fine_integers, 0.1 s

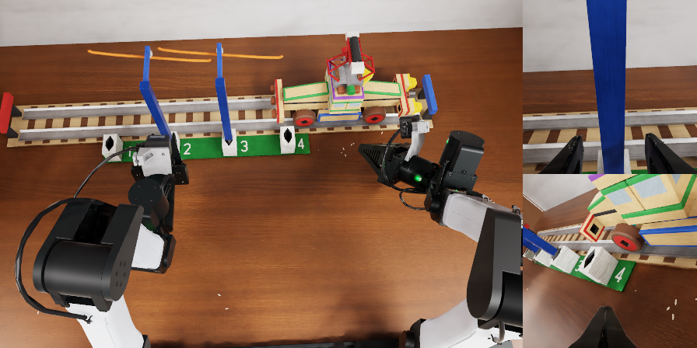R 393 -200 105, 60 73 -32, 45 -64 -62, 0. L 431 207 106, 99 1 -12, 1 -100 -2, 40. Camera 29 22 899, 37 -1 -93, -4 -100 0
39313,-19951,10497,-20288,-1636,-10214,0,43127,20726,10641,-23354,104,-20785,3987

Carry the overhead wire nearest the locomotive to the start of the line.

39331,-19937,10509,-20297,-1637,-10201,0,39846,19418,9311,-23903,167,-20145,4065
